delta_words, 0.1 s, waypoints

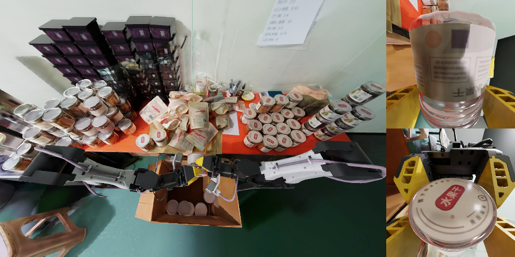R 23 513 126, -98 3 19, -3 -100 -2, 80. L 16 514 90, 97 2 22, 2 -100 0, 84. Camera 974, 0 86 51, 100 0 0

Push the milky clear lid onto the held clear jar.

R left 1 near 30 ccw 8 close 41 L left 5 up 1 away 32 tipnear 1 ccw 6 close 41
